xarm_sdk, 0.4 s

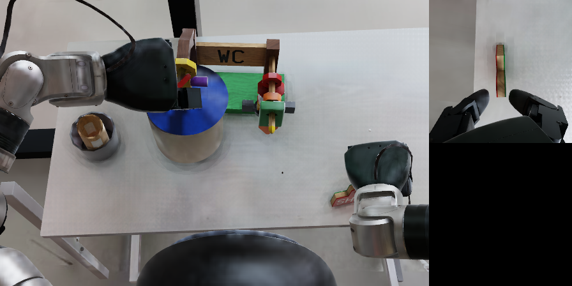R 281 -213 56, 5 -25 -97, 98 19 0, 25, tips -14 69 131, -14 102 128, -50 44 61. L 341 108 212, 19 10 -98, -5 -99 -11, 51, tips 31 55 123, 34 115 129, 53 42 46. Camera -8 5 766, 46 3 -89, 1 -100 -3
right.set_servo_cartesian([280.6, -213.4, 56.2, 179.7, 14.8, 101.0])
right.set_gripper_position(222)
right.move_thumb(-14.0, 68.9, 131.1)
right.move_index(-14.3, 102.4, 128.3)
right.move_middle(-50.0, 43.9, 61.3)
left.set_servo_cartesian([341.3, 107.7, 211.7, -173.8, -10.6, -3.9])
left.set_gripper_position(458)
left.move_thumb(30.8, 54.9, 122.7)
left.move_index(33.6, 115.5, 128.5)
left.move_middle(52.8, 41.5, 46.1)

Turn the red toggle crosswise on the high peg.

right.set_servo_cartesian([280.5, -213.2, 56.0, 179.7, 14.9, 101.0])
right.set_gripper_position(277)
right.move_thumb(-14.0, 69.1, 131.1)
right.move_index(-14.1, 101.6, 128.1)
right.move_middle(-50.0, 43.9, 61.2)
left.set_servo_cartesian([347.6, 128.6, 213.9, -174.2, -11.1, -4.9])
left.set_gripper_position(517)
left.move_thumb(30.7, 55.4, 122.7)
left.move_index(33.5, 115.3, 128.5)
